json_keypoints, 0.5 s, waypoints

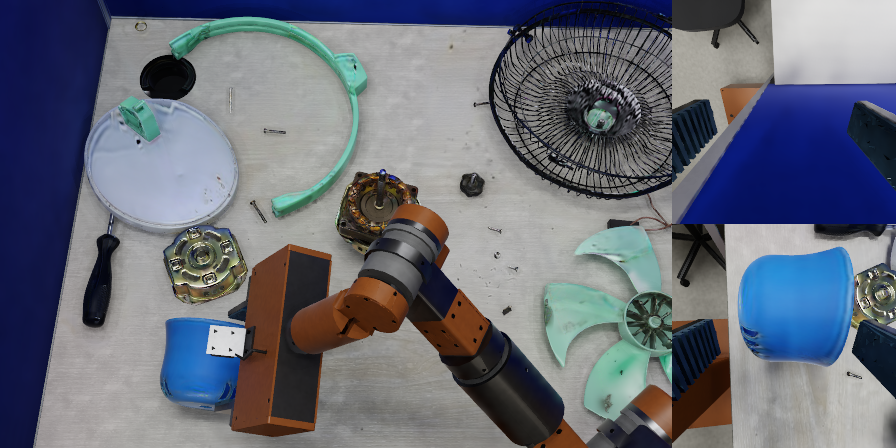R 298 129 122, 10 46 -88, 100 -7 7, 88. L 260 461 443, 0 1 -100, 100 -2 0, 88. Camera 62 20 955, 43 1 -90, 3 -100 0
{"right": {"points": [286.4, 73.4, 228.3, 244.3, 132.1, 118.4, 351.7, 125.0, 126.5]}, "left": {"points": [260.6, 460.6, 563.1, 314.3, 460.2, 443.0, 206.3, 462.4, 443.2]}}

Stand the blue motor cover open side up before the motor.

{"right": {"points": [287.0, 68.8, 248.6, 244.3, 127.9, 139.1, 351.7, 121.3, 146.7]}, "left": {"points": [260.8, 460.2, 562.9, 314.4, 459.8, 442.7, 206.4, 462.2, 443.1]}}
